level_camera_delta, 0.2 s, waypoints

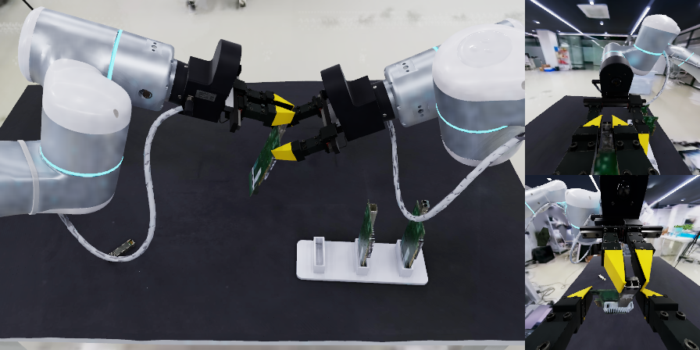R 13 490 524, -92 38 -5, -5 1 100, 63. L 21 448 540, 92 38 5, 6 -1 -100, 12. Camera 696, -2 74 67, 100 3 0

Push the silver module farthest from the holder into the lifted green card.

R500500500500500500483 L497506500500500500488
